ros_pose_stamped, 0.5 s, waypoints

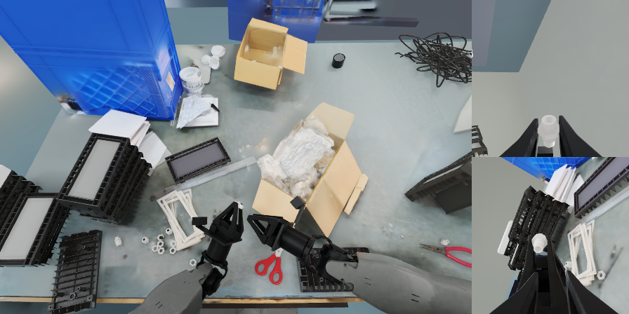R 352 20 210, 54 82 -21, 31 -43 -85, 26. L 383 66 215, 79 -37 49, -33 43 84, 18. Base. Head 0 58. Camera 160 62 819, 53 1 -85, 2 -100 0
right_pose: {position: {x: 0.3519, y: 0.0195, z: 0.2104}, orientation: {x: -0.779, y: 0.026, z: -0.327, w: 0.535}}
right_gripper: {position: 0.0260}
left_pose: {position: {x: 0.3833, y: 0.0664, z: 0.2151}, orientation: {x: 0.386, y: 0.322, z: 0.367, w: 0.783}}
left_gripper: {position: 0.0181}
base: {forward: 0.0000, left: 0.0000, turn_left: 0.000}
head: {pan: 0.000, tilt: 1.016}

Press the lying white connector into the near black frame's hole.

right_pose: {position: {x: 0.3636, y: 0.0320, z: 0.2245}, orientation: {x: -0.774, y: 0.039, z: -0.343, w: 0.531}}
right_gripper: {position: 0.0257}
left_pose: {position: {x: 0.3830, y: 0.0650, z: 0.2152}, orientation: {x: 0.386, y: 0.321, z: 0.366, w: 0.783}}
left_gripper: {position: 0.0129}
